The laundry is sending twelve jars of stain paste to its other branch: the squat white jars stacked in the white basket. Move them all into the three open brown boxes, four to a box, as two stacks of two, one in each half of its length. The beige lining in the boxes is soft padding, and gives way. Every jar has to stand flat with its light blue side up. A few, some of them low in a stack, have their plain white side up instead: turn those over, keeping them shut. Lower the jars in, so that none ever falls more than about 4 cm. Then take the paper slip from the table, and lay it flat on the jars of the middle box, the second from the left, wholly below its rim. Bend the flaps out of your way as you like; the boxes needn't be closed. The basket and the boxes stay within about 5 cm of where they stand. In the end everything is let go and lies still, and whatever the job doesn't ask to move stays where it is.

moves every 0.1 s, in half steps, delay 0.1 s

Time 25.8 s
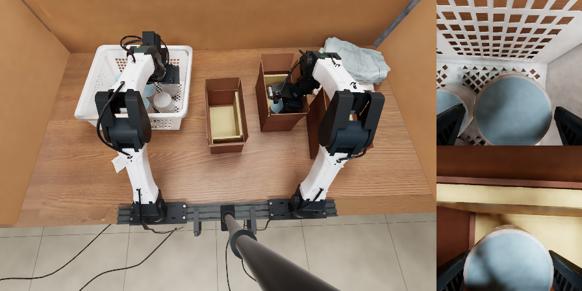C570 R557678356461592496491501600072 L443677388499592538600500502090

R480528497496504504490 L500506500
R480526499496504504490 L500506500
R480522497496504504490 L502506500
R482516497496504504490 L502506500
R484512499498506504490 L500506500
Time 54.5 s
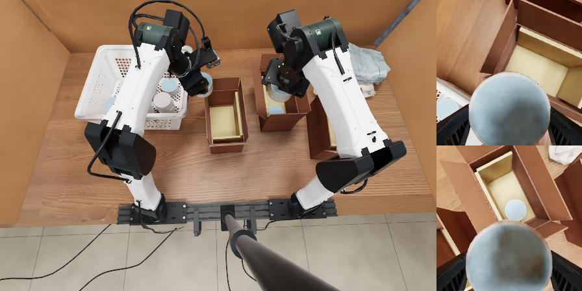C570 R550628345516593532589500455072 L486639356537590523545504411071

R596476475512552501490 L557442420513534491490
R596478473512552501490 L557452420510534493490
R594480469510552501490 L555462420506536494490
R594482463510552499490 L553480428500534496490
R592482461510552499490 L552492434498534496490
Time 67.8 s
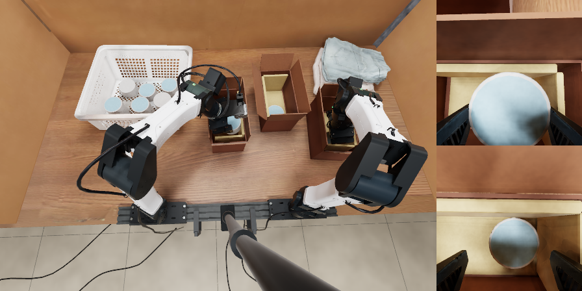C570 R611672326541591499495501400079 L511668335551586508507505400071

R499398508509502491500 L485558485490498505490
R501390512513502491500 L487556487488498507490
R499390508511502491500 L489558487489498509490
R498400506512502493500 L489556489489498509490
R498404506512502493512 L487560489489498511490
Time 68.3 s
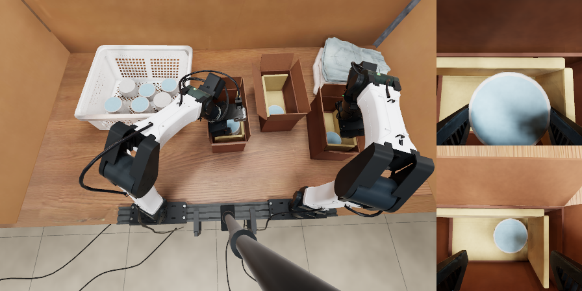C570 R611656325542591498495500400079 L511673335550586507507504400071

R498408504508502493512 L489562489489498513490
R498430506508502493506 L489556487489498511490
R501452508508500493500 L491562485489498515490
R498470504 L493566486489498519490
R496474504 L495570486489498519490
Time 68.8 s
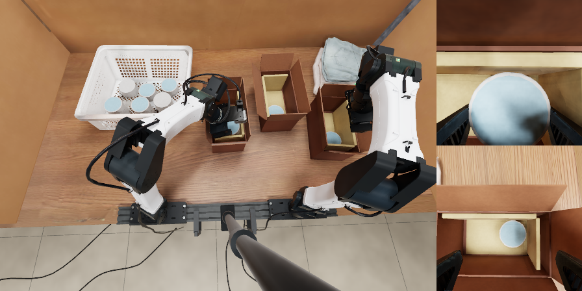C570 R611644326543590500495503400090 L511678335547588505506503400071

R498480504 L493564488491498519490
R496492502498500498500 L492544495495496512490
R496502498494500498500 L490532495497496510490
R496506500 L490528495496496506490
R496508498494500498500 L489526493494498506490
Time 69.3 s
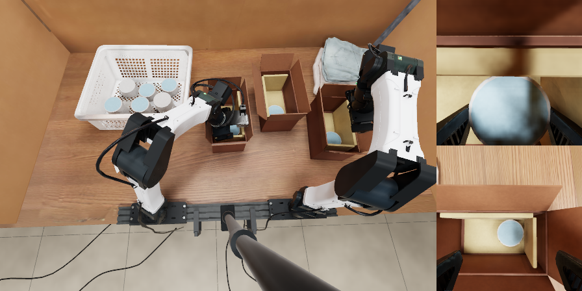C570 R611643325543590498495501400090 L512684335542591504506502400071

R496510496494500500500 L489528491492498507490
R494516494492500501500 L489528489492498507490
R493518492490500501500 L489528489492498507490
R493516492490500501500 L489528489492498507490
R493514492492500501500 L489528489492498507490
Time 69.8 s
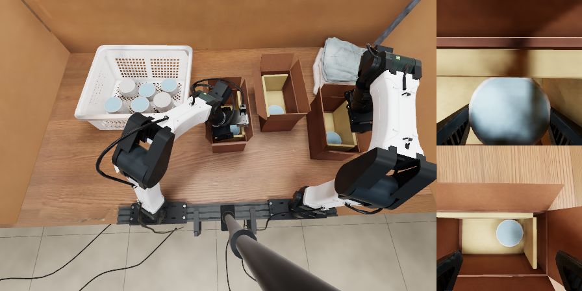C570 R611645325542591497495499400090 L512684335542591505507502400071

R493510492494500498500 L489526489492498507490
R493508492 L489524491494498506490
R493506492 L491518491494500504490
R493504492 L491516491
R494504494 L493514490
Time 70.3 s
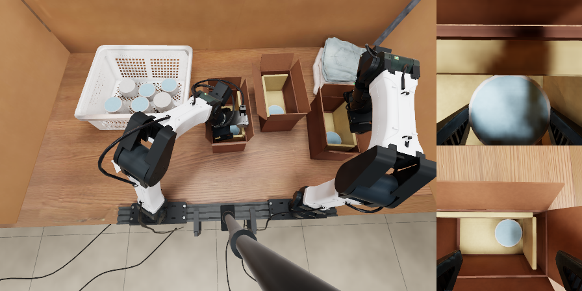C570 R611646325542591495495497400090 L511685335540591504507501400071

R496502494 L493514490
R498502494 L493514490
R498502496 L493514490
R498504494 L493514490
R498504494 L493514490
R498502494 L493514490
R498502494 L493514490
R498502496 L493514490
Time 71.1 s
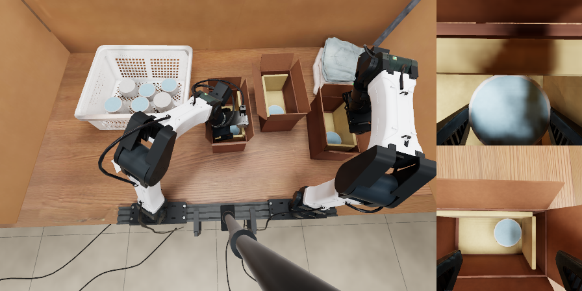C570 R611646325542591495495497400090 L511686335540591504507501400071

R498502496 L493512490
R498502494 L493508492
R498502494 L496504496
R498502494
R498502494
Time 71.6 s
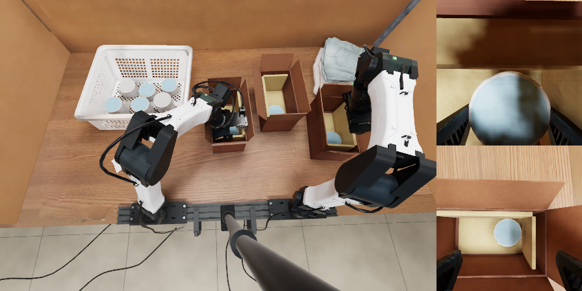C570 R611646325542591495495497400090 L511687334539592502507499400071

R498502494
hold
hold
hold
hold
hold
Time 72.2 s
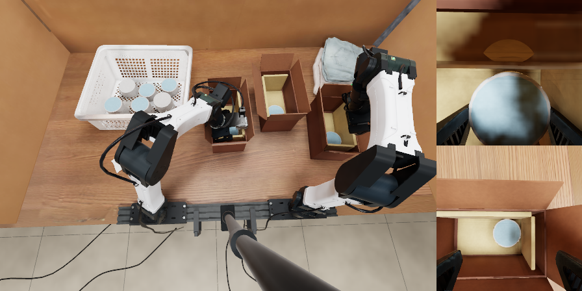C570 R611646325543590494494496400090 L511687334539592502507499400071

L505486508504500498514
L509472513510500495508
L507444518511500491506
L504416522515500487500
L501378520517500485500
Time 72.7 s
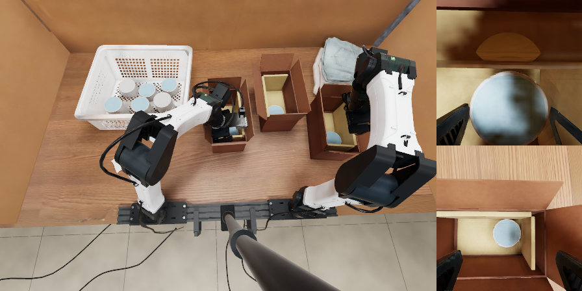C570 R611646325543590494494496400090 L510687333539592501507498400079

L500346526519500481500
L504326526519500483500
L508320524519500485500
L510324521517500487500
L507330520517500489500
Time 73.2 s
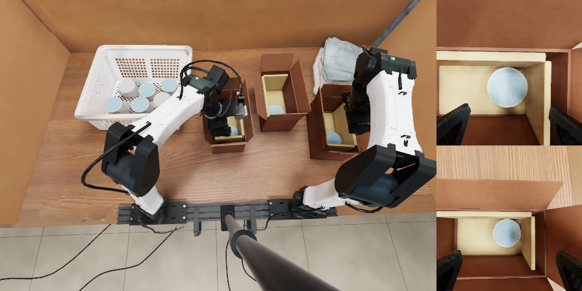C570 R611646325543590494494496400090 L508664332541591500507497400079

L503340520517500489500
L497352518515500491500
L480402531514498495500
L469452548512496499500
L452502558506494506512
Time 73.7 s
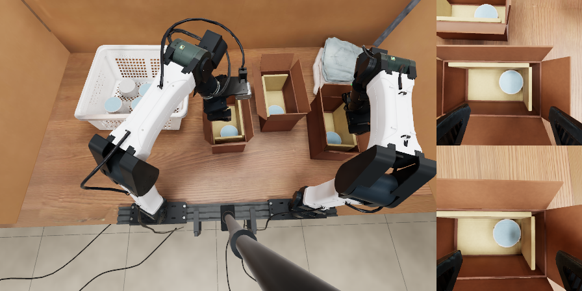C570 R611646325543590494494496400090 L507638334544590505508502400079

L442518560507494510512
L459508545509498507506
L455504543511498507500
L445506546511498507500
L430508553511494509500
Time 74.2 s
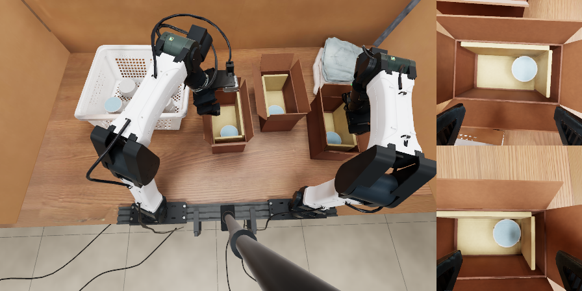C570 R611646325543590494494496400090 L497642342540592506511502401090

L424510554511494511500
L423508552513494511500
L421504550513496511500
L419502548515494511500
L417502546515494511500
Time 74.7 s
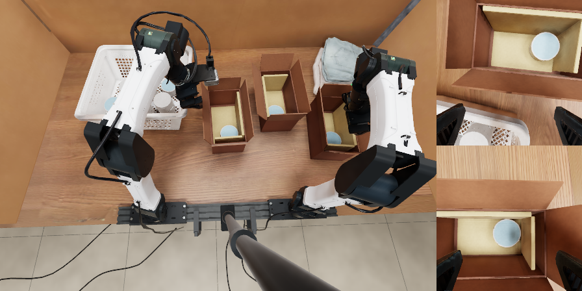C570 R611646325543590494494496400090 L482645350534593511517505402090

L415500542513494511500
L414502536511494511500
L412504534511494511500
L412502532511494511500
L412502528511494511500
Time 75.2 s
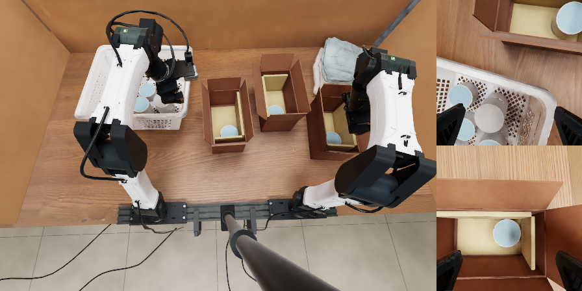C570 R611646325543590494494496400090 L465647356529594517523510403090

L410502526509494513500
L409504522509494513500
L409504520509494513500
L409504516507494514500
L409508512505494514500
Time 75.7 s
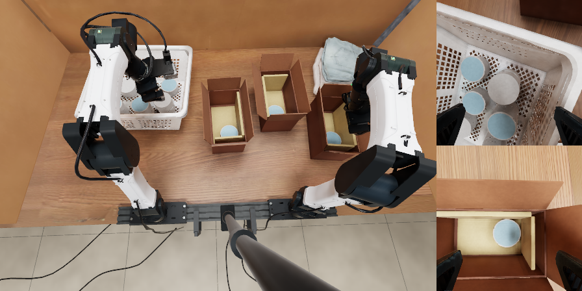C570 R611646325543590494494496400090 L447648358523595521528515405090

L409514510503496514500
L411516510503498514500
L427532513499506514500
L445540516497510514500
L465534516497510512500
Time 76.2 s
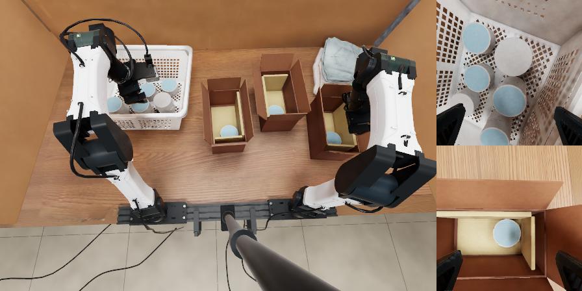C570 R611646325543590494494496400090 L432653359517596520530515406090

L481530513499508510500
L489526513501506508500
L493530509498506506500
L496532504494506504500
L496530504494504504500
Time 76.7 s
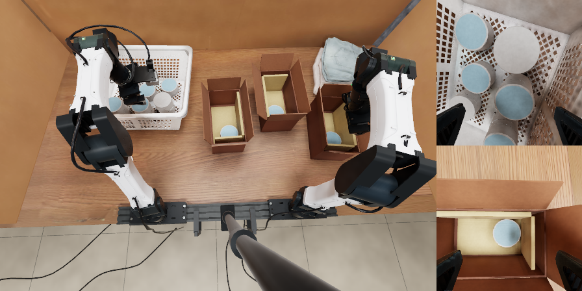C570 R611646325543590494494496400090 L430659361515597518524514404090

L496522506
L500518506
L504518506
L506522506
L508518505
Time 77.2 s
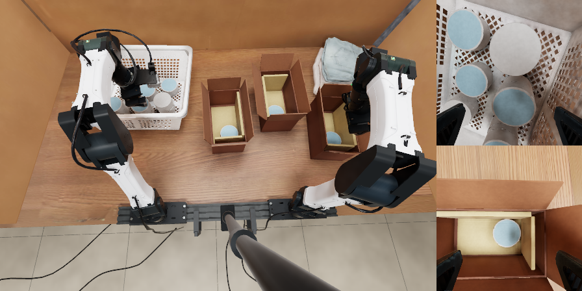C570 R611646325543590494494496400090 L430663361515598516523512403090

L504512504
L502508504
L500506504
L500504504
L500504504
L500504504
L500504504
L500504504
L500504504
L500504504
L500504506
L500504504
L500502504
L509516509498500504500
L519528513494500504500
L533546516490498503500
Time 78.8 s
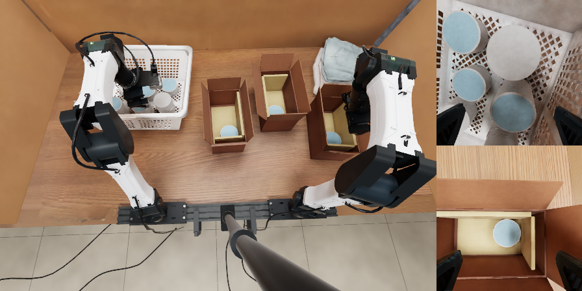C570 R611646325543590494494496400090 L431665361515598515522512403090

L537554515488498503500
L525542512490496503500
L521536509490496503500
L515532509492494505500
L517530511494496504500
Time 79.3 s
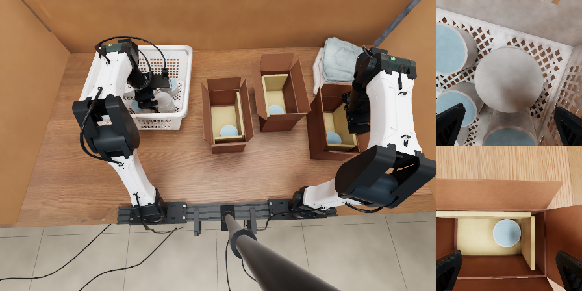C570 R611646325543590494494496400090 L438673363516599507521504402090

L515522511496496504500
L511518511
L509516511498496504500
L509516509
L509518509496498504500
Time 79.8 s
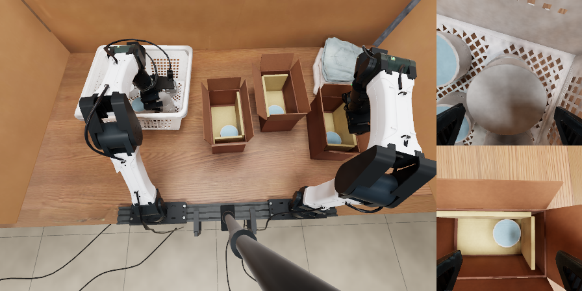C570 R611646325543590494494496400090 L441677363515599504521501402090

L507514510
L505514510
L505510512500498504500
L505504512
L503504512
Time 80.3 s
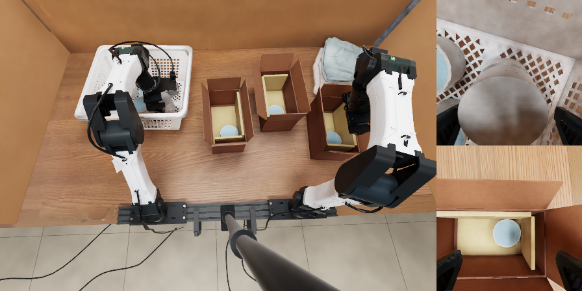C570 R611646325543590494494496400090 L442680363515599502521498402090

L501502512
L499500512
L499500512
L499500512
L499500512
L499500512
L499500512
L501496510
L499494510
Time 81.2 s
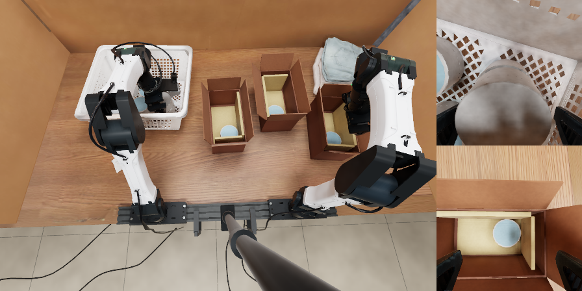C570 R611646325543590494494496400090 L442681363514599501522498402090

L499492510
L499492510
R491482513504498504500 L499484512506500502460
R482466525511496509500 L499474514508500501460
R467434550521492515500 L500454506508500501460
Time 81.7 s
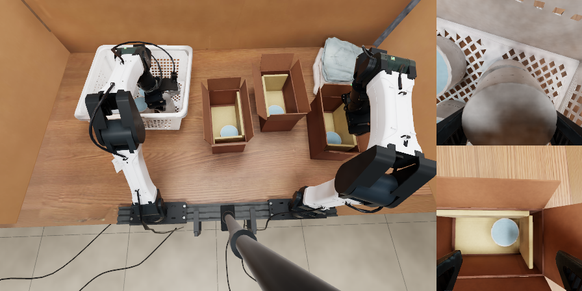C570 R610645324542591493495495400090 L442681364514599502522499402071

R455414569529490520500 L500434502510500499460
R441420576530486526500 L506408504514494497460
R433436577528486532500 L511388507520490495490
R431466571520486535500 L518372523528480492490
R433488567516486535500 L526362534533474486490
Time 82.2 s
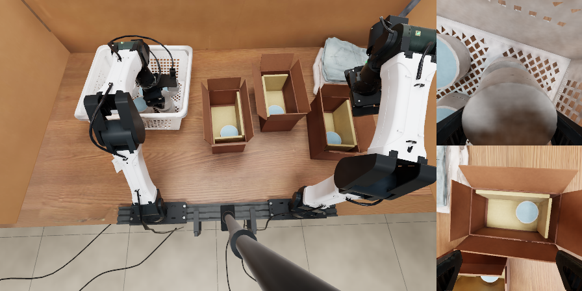C570 R600628334531594513503512401090 L442675364513599502525499403072

R444502556510488531500 L529372536533474484490
R444506554508488531500 L532376532531474480490
R444502554510488531500 L534376528529472478490
R445502550510488529500 L534378526529474478490
R441502550508488530500 L538374529530472476490
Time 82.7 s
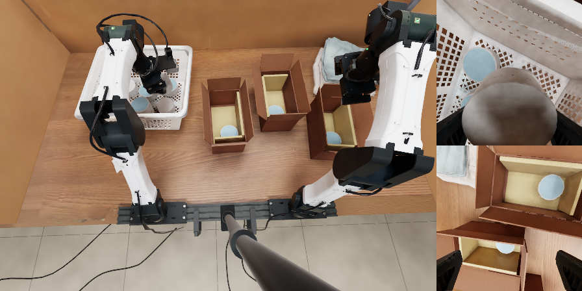C570 R590627342512597522509521403090 L446659371519597518541509409072

R438500555508486530500 L540372529528472472490
R442500552508488528500 L536380526526474474490
R437500549506488530500 L538384523524474470490
R433496551508486531500 L540392521522474466490
R441498544506488528500 L537406517518478469490
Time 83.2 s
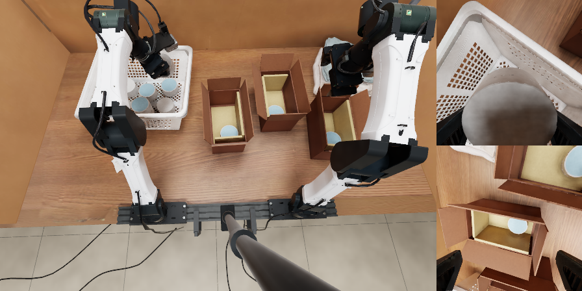C570 R580626349496596527514528405090 L450642379525590535558515420072

R435496545508486531500 L542414521518478465490
R425492549512484533500 L546418525519476459490
R414486554517482539500 L552414528521474452490
R408484555519480541500 L555410518520476448490
R407482549517478541500 L556412502518478447490
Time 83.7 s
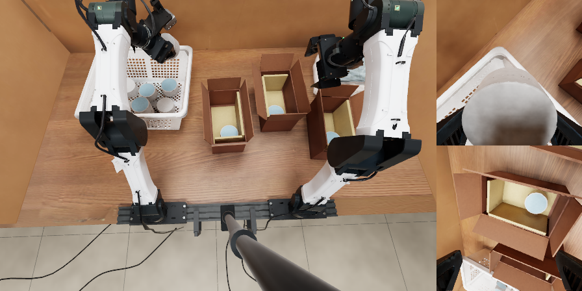C570 R567624356477591534519538410090 L456630387535578552573512432072

R405482543515476541500 L555408490518482445490
R402482539513474543500 L557406478518486443490
R402484535513472543500 L558410470518490441490
R404482527509470543500 L559418460516494441490
R405480519507470542500 L559426452514498439490
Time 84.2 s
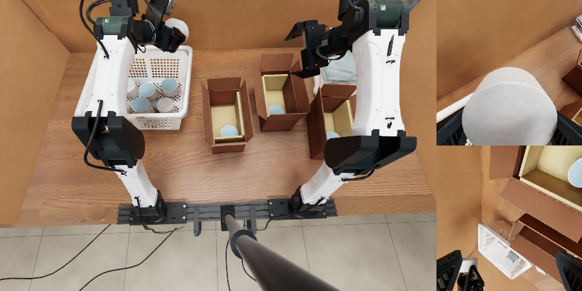C570 R550617364453578542522556420090 L465621392549556567582496443072

R407470515507470542500 L558428444510502439490
R409464512507468542500 L556428436508506439490
R410458504507466542500 L555428430508512439490
R412450502509466541500 L555430424506516441490
R413444494507464542500 L554438414502522442490
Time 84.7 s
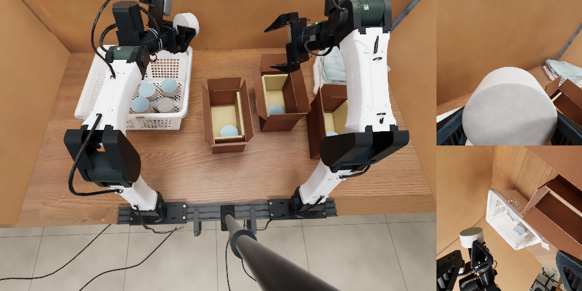C570 R534612364431563535524566429090 L475614388564527572577474442072

R415442490505462542500 L552442408500528444490
R417458486499462542500 L551454404494532446490
R418474480491460543500 L549462400489536451490
R424492477485462541500 L545480405481538455490
R434504481479464538500 L540488415477536463490
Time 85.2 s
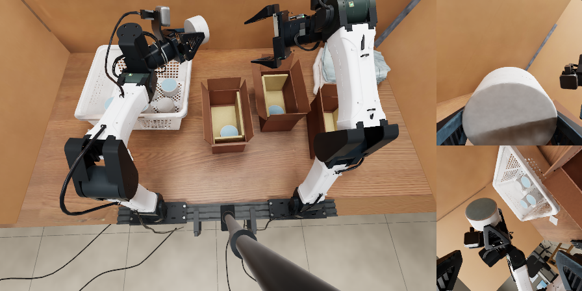C570 R519603361413545519523573436090 L485609377579500561554453430072

R451510485480472529500 L529492432480528473490
R465514492482480523500 L522494444482524479490
R476512498485484519500 L517496453485520483490
R482510499487488515500 L515500459485518487490
R484510501487490513500 L514506465485516489490
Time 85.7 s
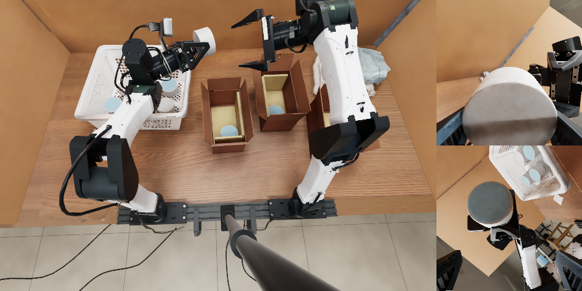C570 R511604357406534505523572434090 L490611369587493549534437430072

R486512503487490511500 L512508471487514491490
R488514505489492511500 L508508477492510495490
R491514509491494509500 L507514481490508495490
R491510509493494509500 L507516483490508497490
R492508507493494509500 L509518481490508495490
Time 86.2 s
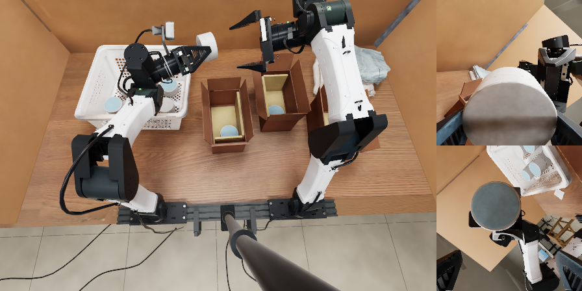C570 R510604357405532502522570433090 L492612365590491543525431433072

R493508509492494507500 L507514483494508496490
R493510509492496507500 L505512486494506498490
R493508511496496506500 L501508490
R493504511497496508500 L501504490
R494506506494496506500 L499504492
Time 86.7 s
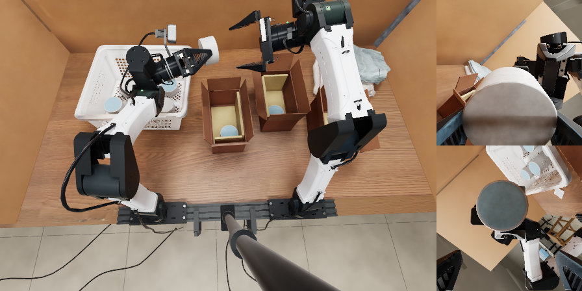C570 R510604357405532501522570432090 L493614364591491540522428434072

R494506506494496506500 L499504492
R494506506494496506500 L499504492
R494506506494496506500 L499504492
R494506506494496506500 L499504492
R494506506494496506500 L499504492
R494508506494496506500 L499502492
R494508506496496504500 L500496494
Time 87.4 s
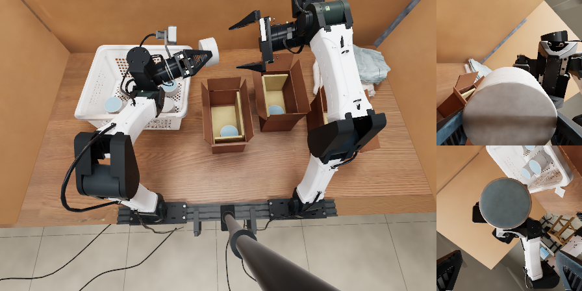C570 R510604357405530500522570432090 L493615364592492539522427435072

R496504504 L500492494
L500492494
L500492494
R500496500 L500492494
R498496500 L500492494
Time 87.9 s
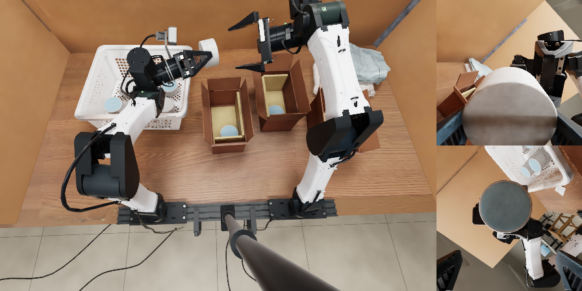C570 R509606357404529499522568430090 L493615364592492539522427435072

R498494502 L500492494
R500494500 L500492494
R500494500 L500490496
R500494500 L500490496
R500494500 L500490496
R482492497 L500490496
R461490493 L500490496
R445496488 L500490496
R440500478494504498500 L500490496
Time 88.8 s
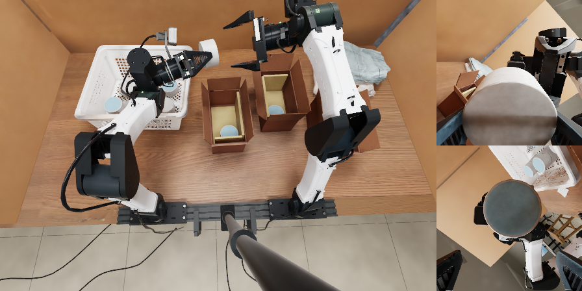C570 R503607359404527497523571433090 L493616364592492540522427435072

R455502489494506496500 L500490496
R472502498494508496500 L500490496
R486504507496508496500 L500490496
R495512514498508496500 L500490496
R499516518498508496500 L500492496
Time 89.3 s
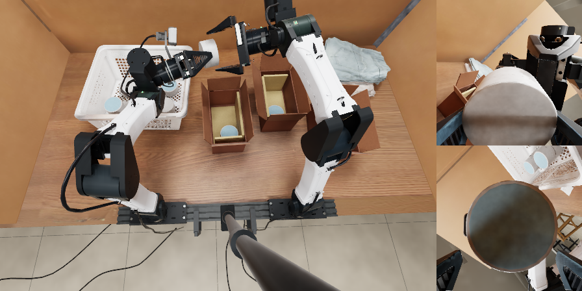C570 R495609358404527496522570432090 L493615363592492539522427435072

R497520518500506496500 L500496498
R497526518498506496500
R497528520498504496500
R497532520496504494500
R498532522496504494500
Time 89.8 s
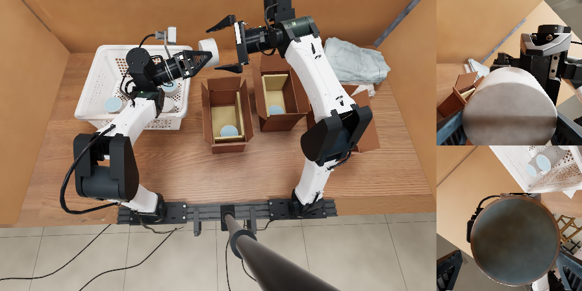C570 R495610360404527497521570432090 L493614363592492539522428434072

R497524520498504496500
R499512516
R501506512
R501502510504504498500
R501502510504504498500
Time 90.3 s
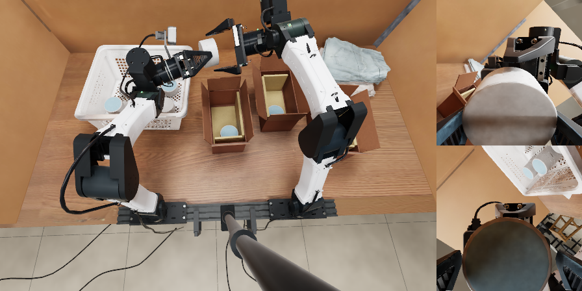C570 R494614362404528497522568430090 L493614363592492539522428434072

R501502510504504498500
R501504510
R501504510
R501504510
R501504510
